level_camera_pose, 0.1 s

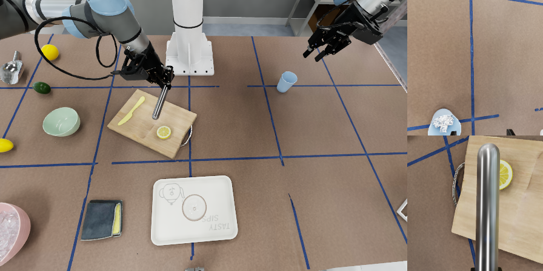R -124 526 450, 31 95 -2, -93 31 20, 25. L 429 439 538, -30 95 -1, -95 -30 -4, 59. Camera 703, 4 91 42, 100 -5 0
R469632362531595498407531520025 L607610385470595499405470496059

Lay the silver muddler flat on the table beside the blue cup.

R487625371551586501414551500000 L579609376463593498407463496060
